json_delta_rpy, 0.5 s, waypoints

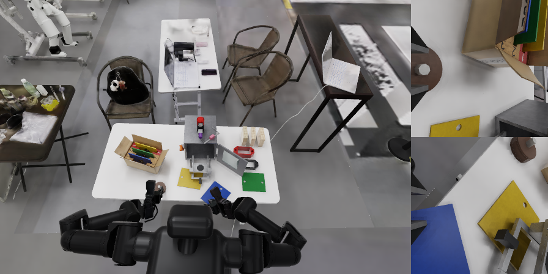R 312 -68 23, 34 56 -76, 70 -69 -19, 32. L 366 245 76, 76 0 -65, 0 -100 0, 40. Camera -106 -48 1380, 56 2 -83, 6 -100 2

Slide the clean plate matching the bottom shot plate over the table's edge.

{"right": {"position": {"x": 1.4, "y": -0.4, "z": 23.1}, "rotation": {"roll": 0.6, "pitch": -2.4, "yaw": 1.4}, "grip": 0.29}, "left": {"position": {"x": -0.1, "y": -0.1, "z": -0.1}}}
